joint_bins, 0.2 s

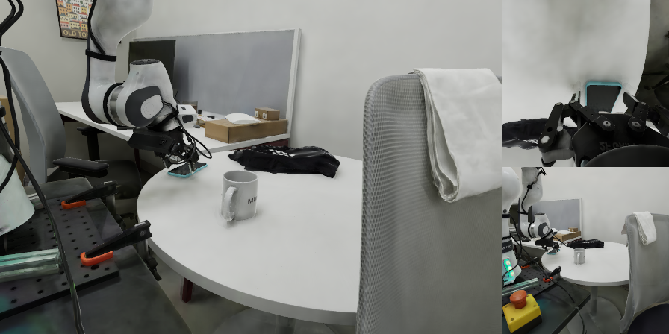R joints 31 40 0 -143 4 205 -2, 447 258 17, 34 18 -92, -48 87 -1, 87. Camera 71 -529 322, 61 73 -32, 78 -63 6

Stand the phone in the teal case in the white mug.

128 130 128 128 128 129 128 254
